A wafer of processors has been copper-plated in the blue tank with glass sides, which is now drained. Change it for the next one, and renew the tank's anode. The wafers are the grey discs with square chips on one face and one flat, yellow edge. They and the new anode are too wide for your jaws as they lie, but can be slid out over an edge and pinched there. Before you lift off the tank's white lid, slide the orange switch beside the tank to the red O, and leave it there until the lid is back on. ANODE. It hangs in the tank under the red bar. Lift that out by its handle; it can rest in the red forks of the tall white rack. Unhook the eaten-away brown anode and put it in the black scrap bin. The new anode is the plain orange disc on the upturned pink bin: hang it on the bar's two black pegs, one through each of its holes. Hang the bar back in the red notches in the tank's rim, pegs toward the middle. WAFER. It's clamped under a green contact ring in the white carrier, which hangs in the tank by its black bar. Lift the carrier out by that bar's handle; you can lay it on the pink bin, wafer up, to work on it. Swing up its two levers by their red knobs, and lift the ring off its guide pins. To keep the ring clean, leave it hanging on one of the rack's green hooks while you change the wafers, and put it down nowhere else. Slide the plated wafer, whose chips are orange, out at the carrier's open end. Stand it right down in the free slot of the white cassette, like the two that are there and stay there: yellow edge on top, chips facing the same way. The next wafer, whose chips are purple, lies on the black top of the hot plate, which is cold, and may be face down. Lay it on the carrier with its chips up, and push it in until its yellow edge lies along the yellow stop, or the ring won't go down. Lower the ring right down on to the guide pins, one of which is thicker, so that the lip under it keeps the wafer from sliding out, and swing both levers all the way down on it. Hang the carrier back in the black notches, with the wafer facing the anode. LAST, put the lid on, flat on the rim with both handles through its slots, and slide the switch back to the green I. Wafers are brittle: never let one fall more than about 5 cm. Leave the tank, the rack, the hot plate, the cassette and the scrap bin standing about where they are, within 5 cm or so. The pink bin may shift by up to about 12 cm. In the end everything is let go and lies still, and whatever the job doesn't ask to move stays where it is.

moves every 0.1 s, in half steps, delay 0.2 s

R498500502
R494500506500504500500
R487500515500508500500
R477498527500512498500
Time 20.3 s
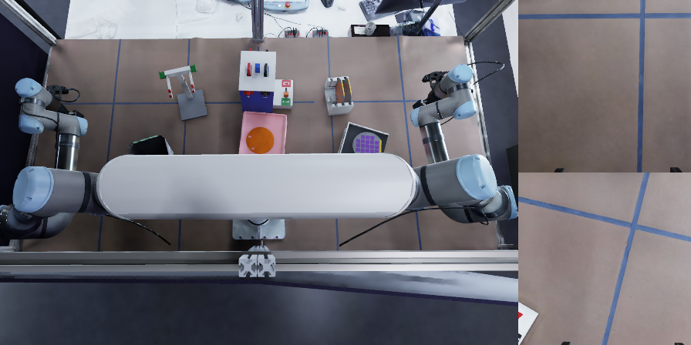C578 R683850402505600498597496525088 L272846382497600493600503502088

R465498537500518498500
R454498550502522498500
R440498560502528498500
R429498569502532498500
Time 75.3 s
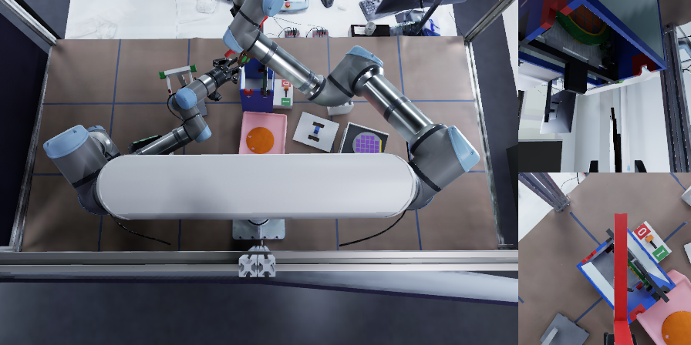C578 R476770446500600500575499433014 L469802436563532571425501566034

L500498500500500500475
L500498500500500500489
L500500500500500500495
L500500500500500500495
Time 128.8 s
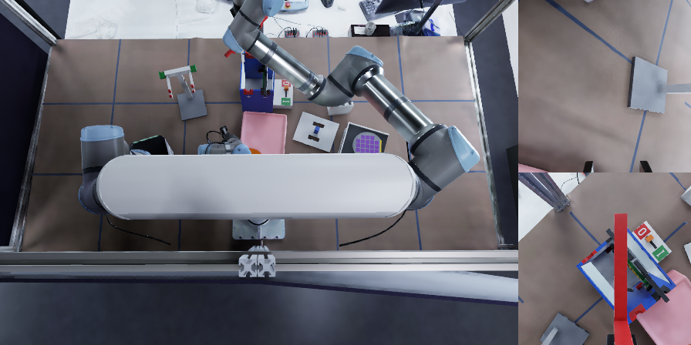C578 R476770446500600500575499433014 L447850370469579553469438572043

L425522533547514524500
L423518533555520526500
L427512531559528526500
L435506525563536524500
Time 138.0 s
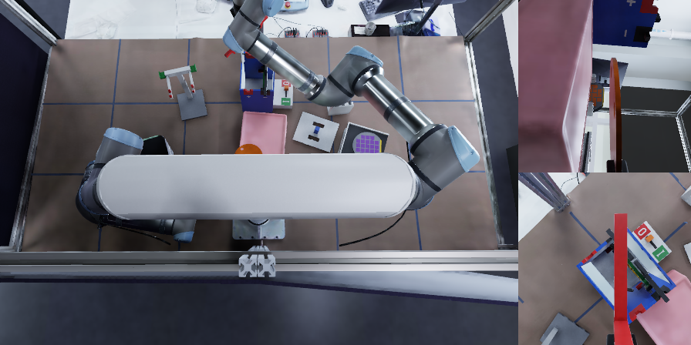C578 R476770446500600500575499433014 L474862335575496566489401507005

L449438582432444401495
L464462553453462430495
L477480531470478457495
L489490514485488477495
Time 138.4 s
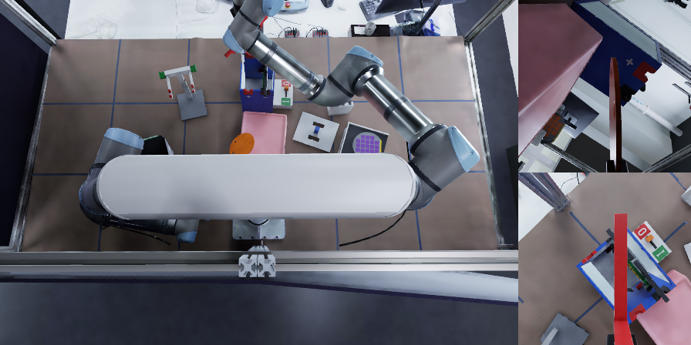C578 R476770446500600500575499433014 L468851347551492586444421526005

L496494506494494488495
L498496502496498494495
hold
hold
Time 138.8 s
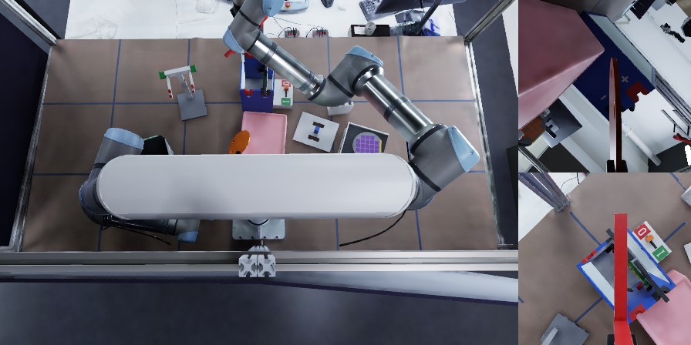C578 R476770446500600500575499433014 L466849350544494590432432528005

L498498506498498496495
L487490523493492486495
L472480545485482469495
L451468572476470447495
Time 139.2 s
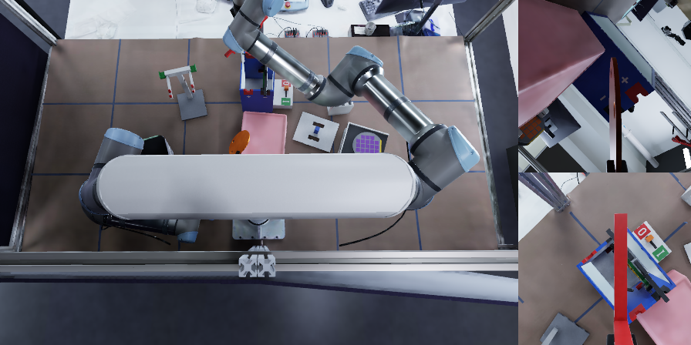C578 R476770446500600500575499433014 L466849350543494590431434529005

L430460595465458423495
L412456611456448400495
L403458620447440378495
L399466620440436358495
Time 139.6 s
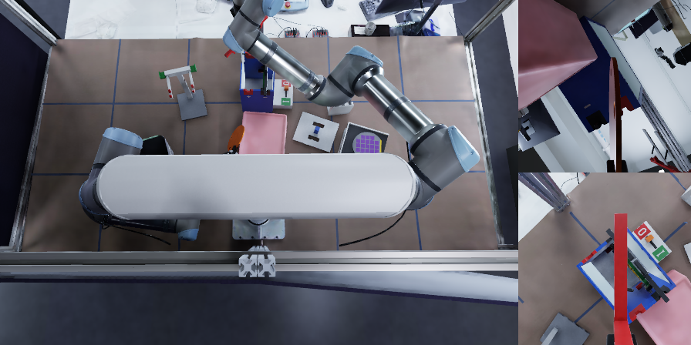C578 R476770446500600500575499433014 L461846357532496595416451526005

L406474612436432342495
L422482599433432328495
L447486582433434318495
L478484565433436312495
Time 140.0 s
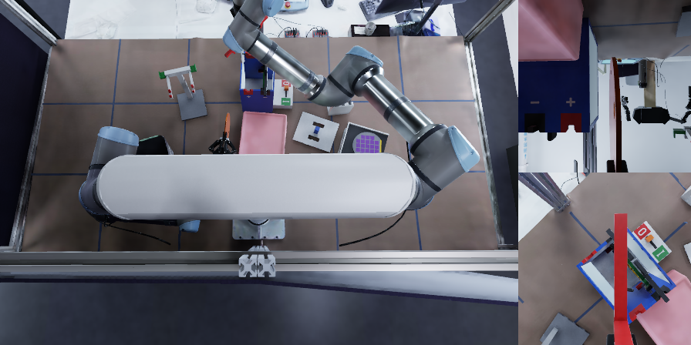C578 R476770446500600500575499433014 L448841372506509599401509506005

L512476548433440310495
L543462532433446314495
L571444517435454320495
L588426505437462332495
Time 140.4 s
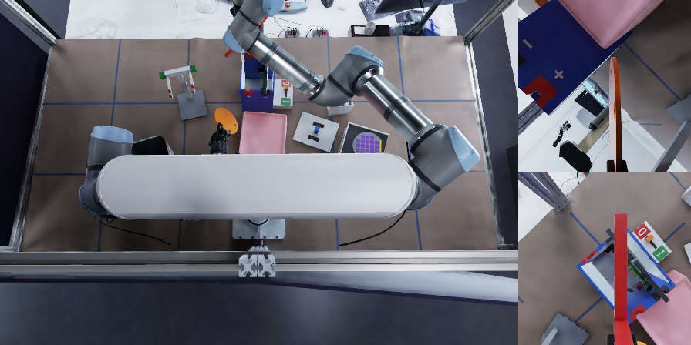C578 R476770446500600500575499433014 L444839381497537593437572469005

L598410494442472346495
L598400488447480364495
L589398485454486386495
L573408483462492409495
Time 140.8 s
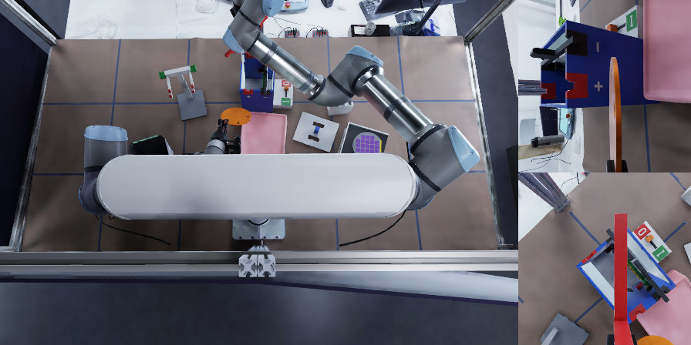C578 R476770446500600500575499433014 L453832382516556581504582442005

L553426486471496435495
L534450491482498459495
L520470495491500476495
L510484500496500488495
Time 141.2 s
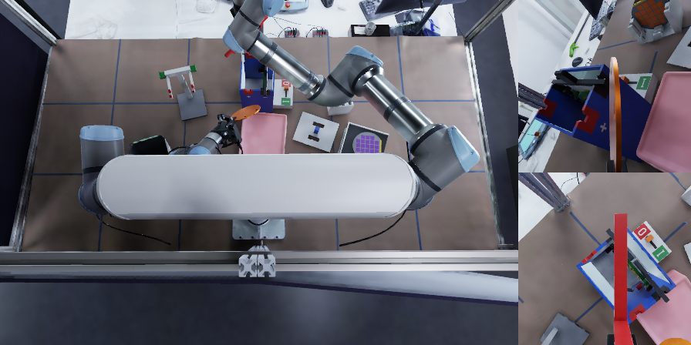C578 R476770446500600500575499433014 L463822380536559572537562431005

L504492502
L500496502
hold
hold
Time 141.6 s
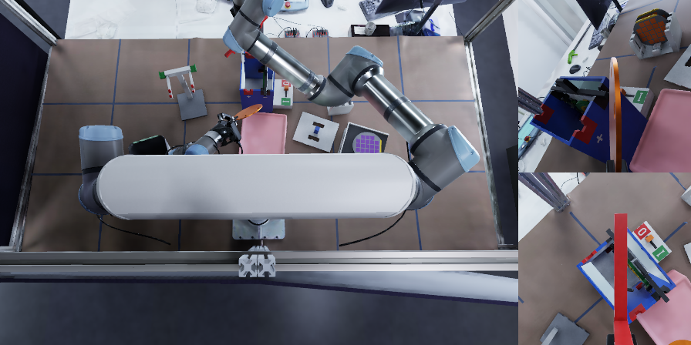C578 R476770446500600500575499433014 L465819379541558570541557429005

hold
L502500510498498496495
L515502535491492486495
L533500575483486473495
L551494622472478455495
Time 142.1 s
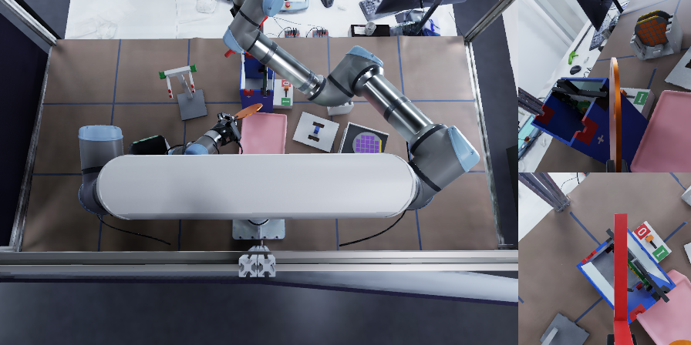C578 R476770446500600500575499433014 L465818380541558570542556429005

L560478666466472441495
L564456700459470434495
L556430718457470430495
L544412718457474434495
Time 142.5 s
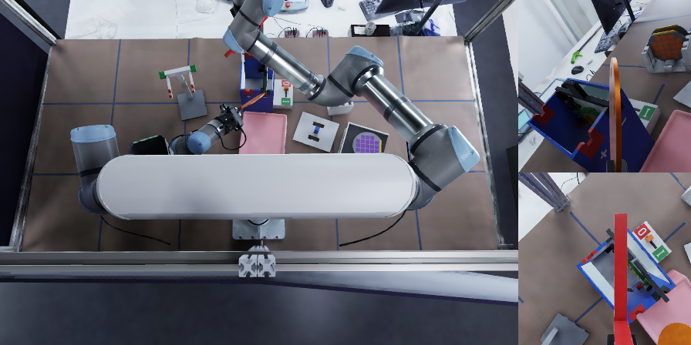C578 R476770446500600500575499433014 L470818392545558568556541428005

L532404697462478441495
L518416653470484457495
L510440602479490471495
L504462560487494484495
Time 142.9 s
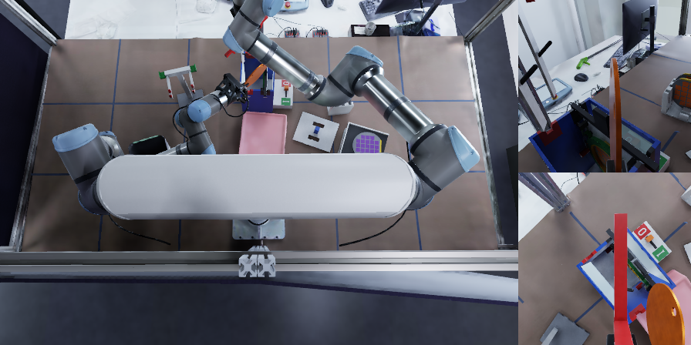C578 R476770446500600500575499433014 L476809417553555564571511431005

L501480530494496492495
L501492514
L500498508
L502500504
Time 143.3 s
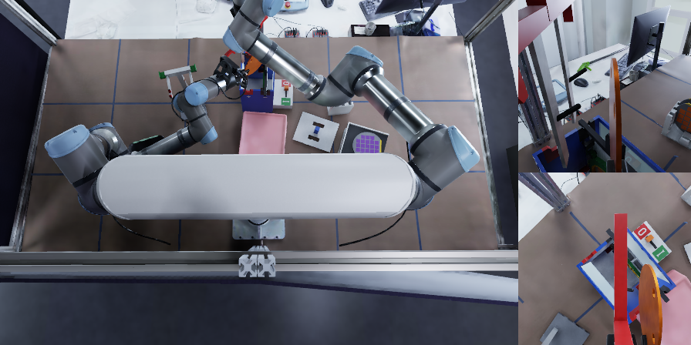C578 R476770446500600500575499433014 L476803427556554562574500433005

hold
hold
hold
hold
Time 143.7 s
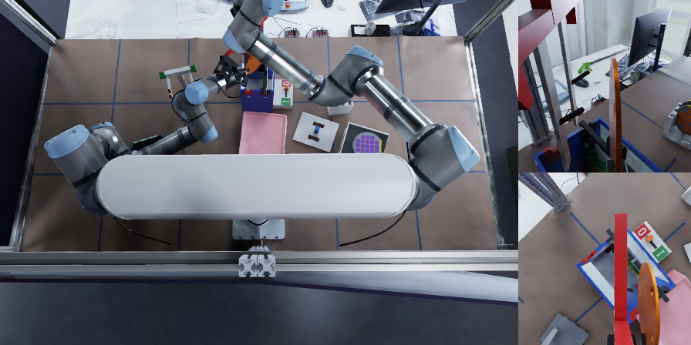C578 R476770446500600500575499433014 L477803427556554562575499433005

hold
L492500506
L484500511
L484500513500502498495
L479498517
L479500517
L479498517
L481500517
L481500515
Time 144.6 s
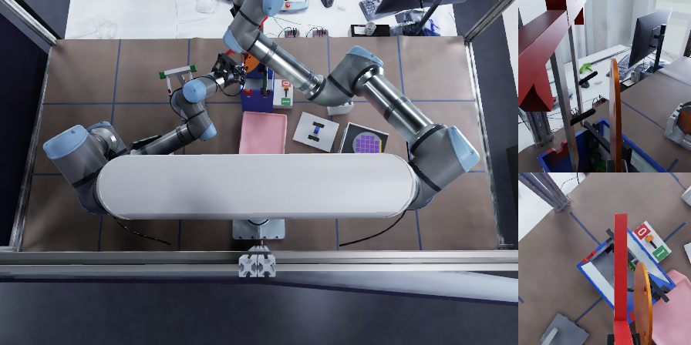C578 R476770446500600500575499433014 L475802429557554562574499433005

L483502515
L482502513
L486502511
L486504511
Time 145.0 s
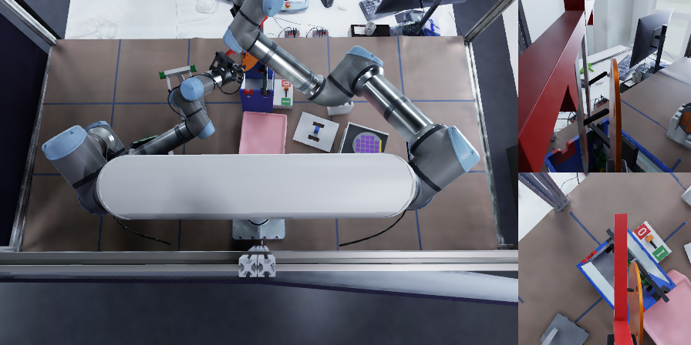C578 R476770446500600500575499433014 L473802431557554562574499433005

L488506508
L490506508
L490508506
L490508506
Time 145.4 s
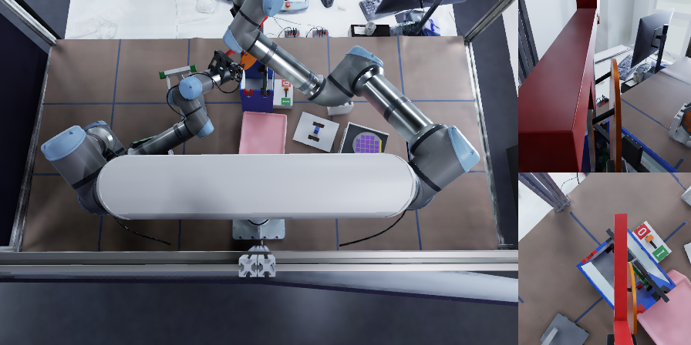C578 R476770446500600500575499433014 L471803432557554562574499433005

L490508506
L490506506
L492506506
L492506506
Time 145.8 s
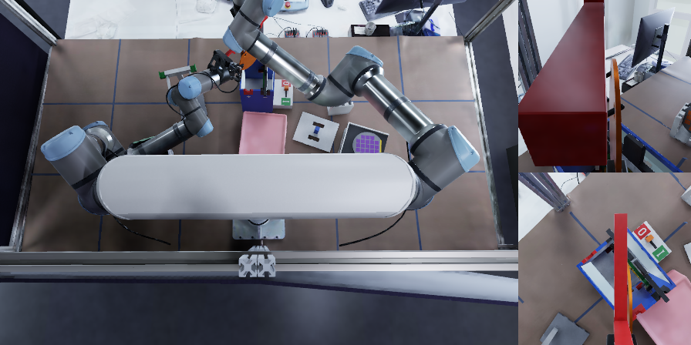C578 R476770446500600500575499433014 L470804433557554562574499433005

L492506504
L492506504
L492506504
L492506504
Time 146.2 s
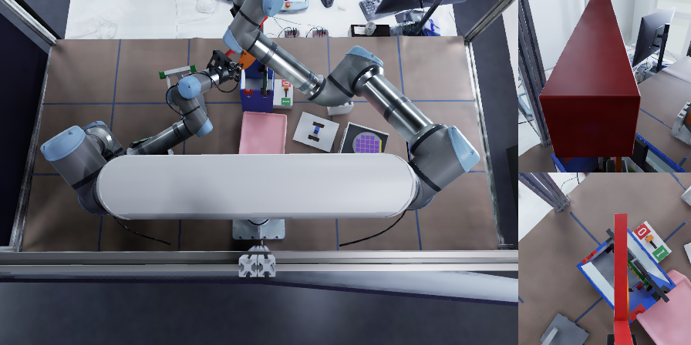C578 R476770446500600500575499433014 L470804434557554562574499433005

L492506504
L492504504
L492504504
L492504506
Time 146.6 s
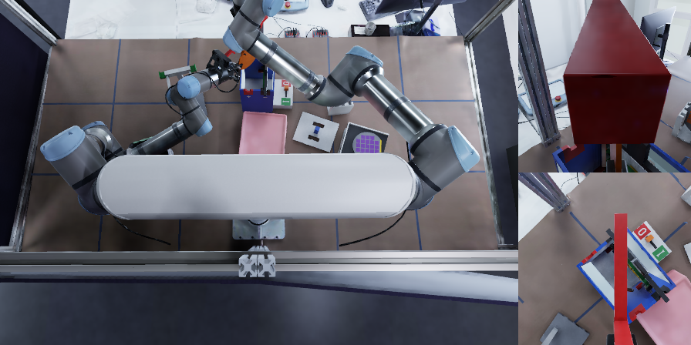C578 R476770446500600500575499433014 L469805434557554562574499433005

L494504504
L496504504
L496502502
hold
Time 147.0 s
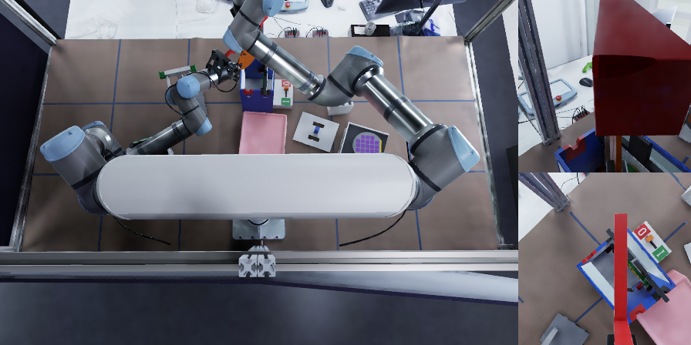C578 R476770446500600500575499433014 L469805435557554562574499433005

L498500500500500500537
L498500500500500500537
L498500500500500500537
L498500500500500500537
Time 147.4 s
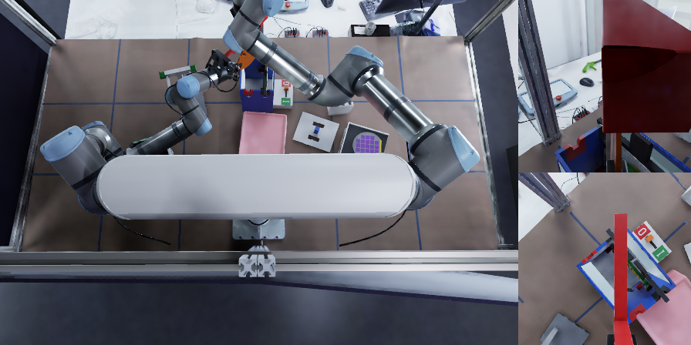C578 R476770446500600500575499433014 L468806435557554562574499433005

L498500500500500500529
L500500500500500500515
hold
hold
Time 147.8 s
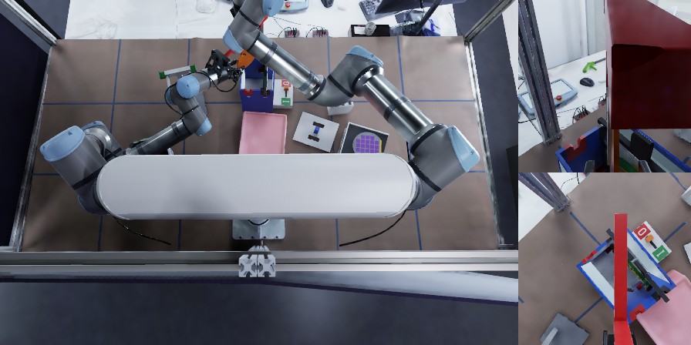C578 R476770446500600500575499433014 L468806435557554562574499433041

hold
L487486484
L460460454
L446446438
L452452444
L464466459
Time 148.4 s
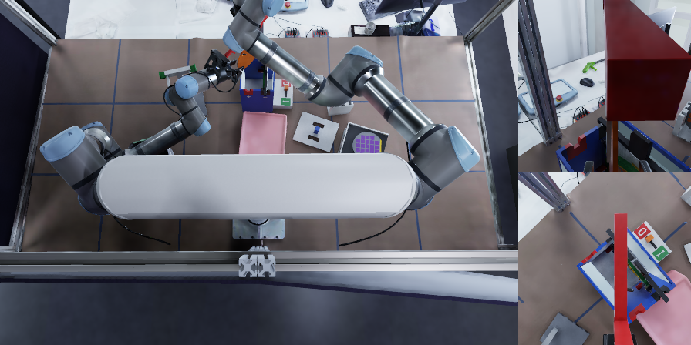C578 R476770446500600500575499433014 L467804433557554562574499433042

L479480477
L490490488
L496496494
hold
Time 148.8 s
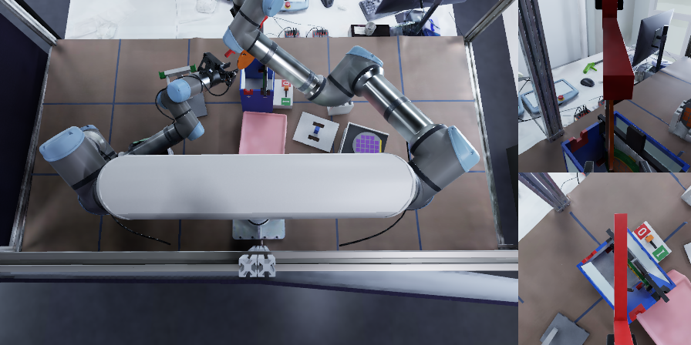C578 R476770446500600500575499433014 L462799428557554562574499433042

hold
hold
hold
hold
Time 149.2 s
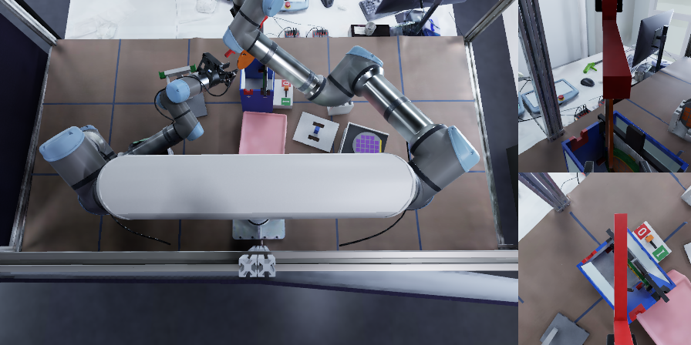C578 R476770446500600500575499433014 L461799427557554562574499433042

L498508498498504504500
L492526488496512512500
L481550473495526522500
L466578455493542534500
L451602432490558544500
L434616410486574549500
L420620391484586551500
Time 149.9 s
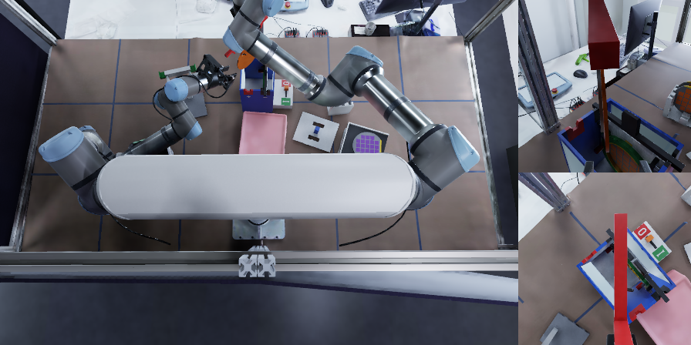C578 R476770446500600500575499433014 L460804424558560556567503426042

L409614375482594545500
L403600368479596537500
L405580366479592527500
L411560373481584517500
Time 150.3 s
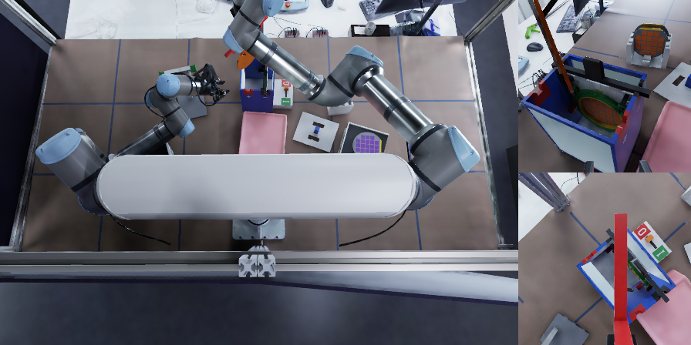C578 R476770446500600500575499433014 L451818412558575532538509408042

L422540391482572509500
L441524418486554505500
L460514448490534502500
L477508469494520500500
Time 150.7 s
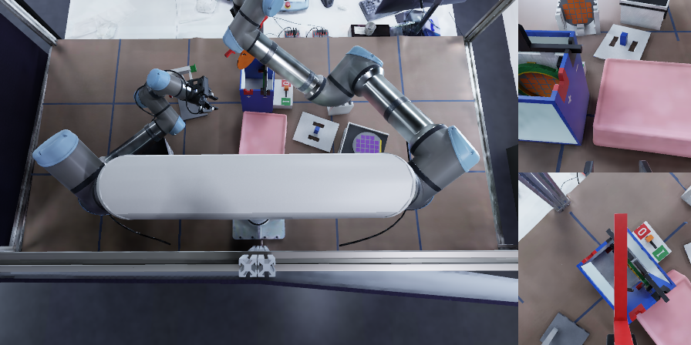C578 R476770446500600500575499433014 L441826397558582504503503400042

L487504484496510500500
L494502494
L496502498
hold
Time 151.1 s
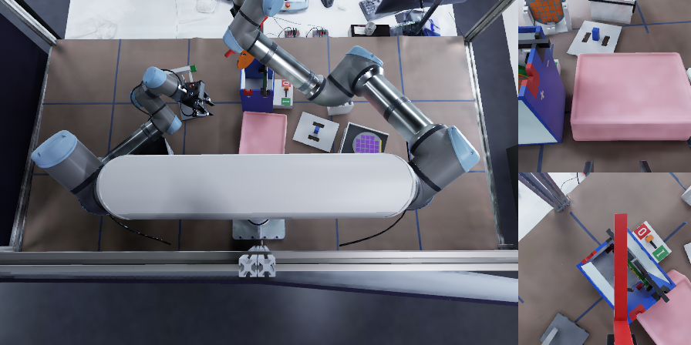C578 R476770446500600500575499433014 L437827392557582495491500400042

R500502500500496500490
R500510500500484500490
R500520500500466500490
R500532500500446500490
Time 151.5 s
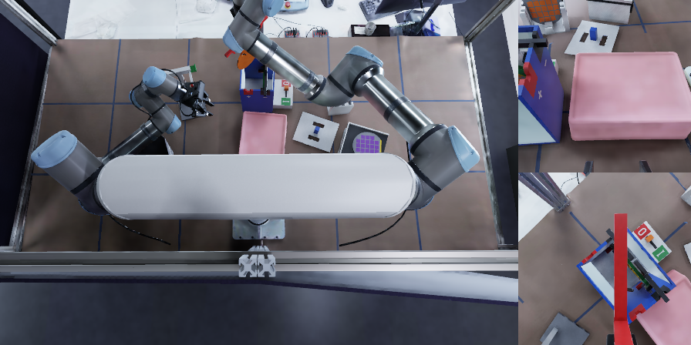C578 R476770446500600500575499434014 L437828391557582494491499400042

R500542500500428500490
R500550500500416500490
R500552500500410500490
R500552498500412500490
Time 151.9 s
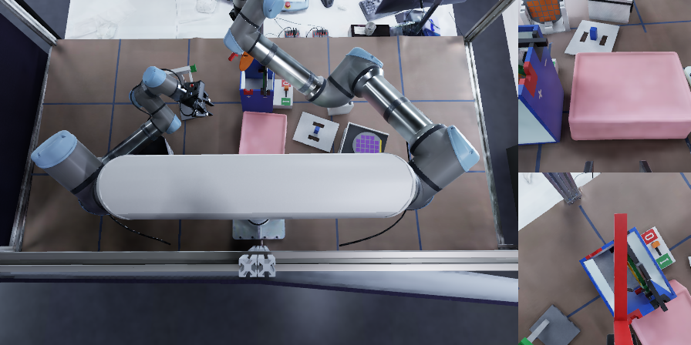C578 R476773446500600500586499449014 L437828391557582494491499400042

R500546498500422502490
R500536498500440502490
R500526498500460500490
R500516498500476500490
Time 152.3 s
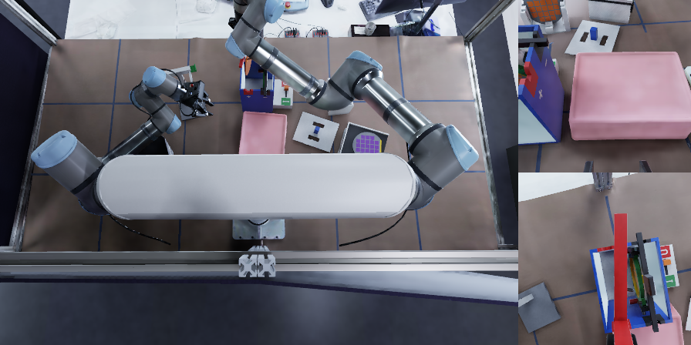C578 R477779447500600500598500483014 L437828392557582494491500400042

R500510498500488500490
R500506500
hold
hold
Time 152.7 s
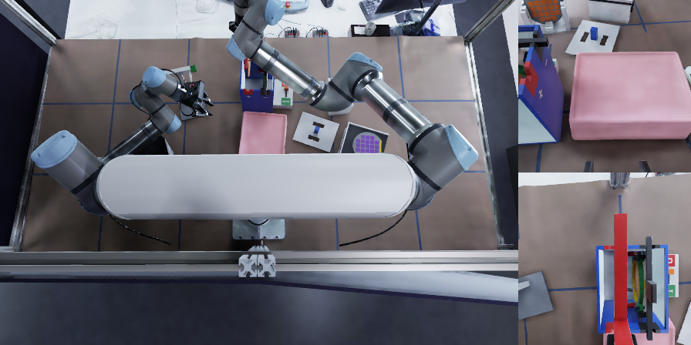C578 R477781446500600500600500496014 L437828392557582494491500400042

hold
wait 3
R498546502
R498638502
R498682500
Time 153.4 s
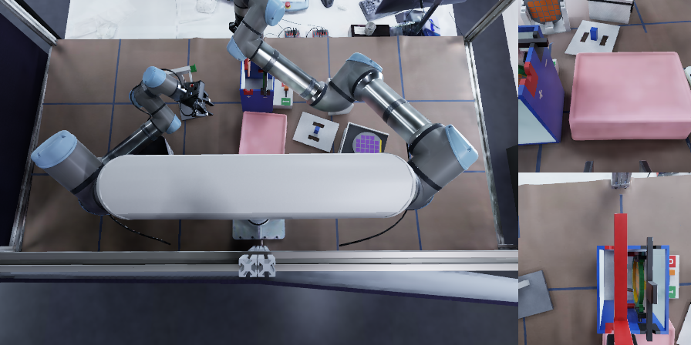C578 R477782446500600500600500497014 L437827392557582494491500400042

R500662498
R500618498
R500568498
R500534498
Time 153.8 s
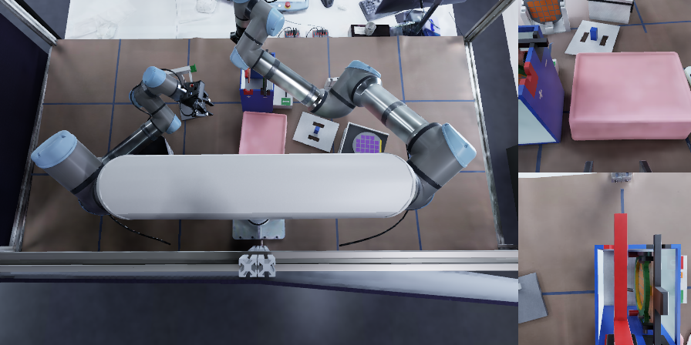C578 R476798447500600500600500496014 L437827392557582494491500400042

R500516498
R500506500
hold
hold
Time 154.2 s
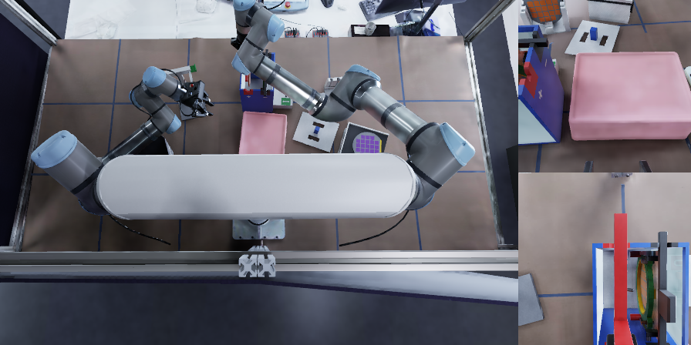C578 R476805446500600500600500496014 L437828391557582494491500400042

hold
R500546502
R500636502
R500684500
R502664500
R502620498
